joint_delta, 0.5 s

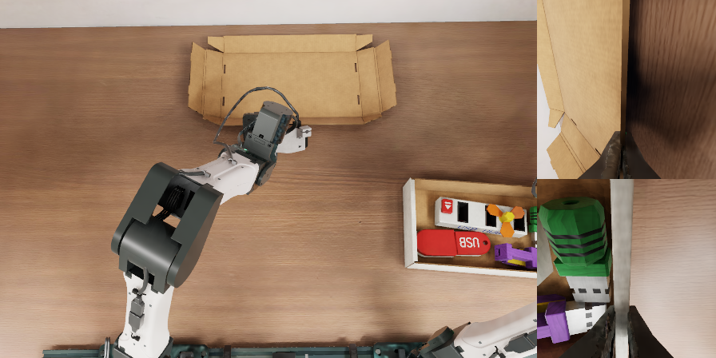R joints -52 113 84 -61 1 -48, 220 -539 59, -3 1 -100, -9 -100 -1, 9. L joints -28 122 70 7 -22 70, 488 56 25, 74 2 -67, -67 0 -74, 3. Camera 33 30 886, 35 1 -94, -1 -100 -1

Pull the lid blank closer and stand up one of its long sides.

R500501485519494499491 L503493506479511498497
